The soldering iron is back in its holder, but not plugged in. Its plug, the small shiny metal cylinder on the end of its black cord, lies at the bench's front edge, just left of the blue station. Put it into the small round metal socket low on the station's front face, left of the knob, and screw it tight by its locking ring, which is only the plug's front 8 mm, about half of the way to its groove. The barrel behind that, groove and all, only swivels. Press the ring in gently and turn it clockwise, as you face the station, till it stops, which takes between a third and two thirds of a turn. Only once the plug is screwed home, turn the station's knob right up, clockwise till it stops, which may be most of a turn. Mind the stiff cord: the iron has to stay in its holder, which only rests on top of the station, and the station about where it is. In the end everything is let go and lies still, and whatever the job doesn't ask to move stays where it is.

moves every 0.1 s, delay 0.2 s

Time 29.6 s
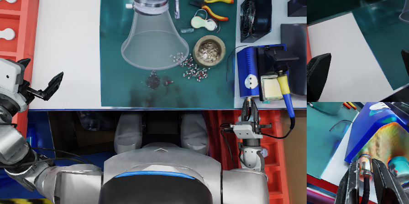C588 R569678252501516599584446508014e551638189 L434636271534562571592495460082e427631208

R501500502499501517490
R501500501499501518490
R500501501499501518490
R500500501499501518490
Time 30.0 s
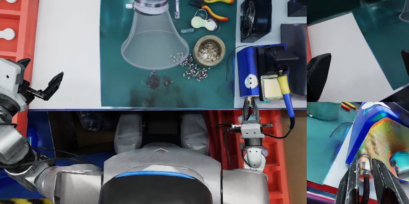C588 R569678253498519598593464509014e552637188 L434636271534562571592495460082e427631208

R500500500499500517490
R500500500499500518490
R500500500499500518490
R500500500500500500490
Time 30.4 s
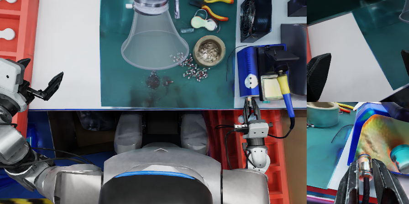C588 R569678253494520598598484509014e553636188 L434636271534562571592495460082e427631208

R500500500500500500490
hold
hold
hold
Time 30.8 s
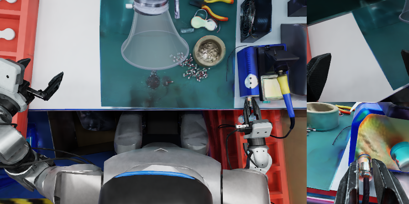C588 R569678253493520598599488509014e553636187 L434636271534562571592495460082e427631208

hold
hold
R500500500500500502508
R500500500500500503500
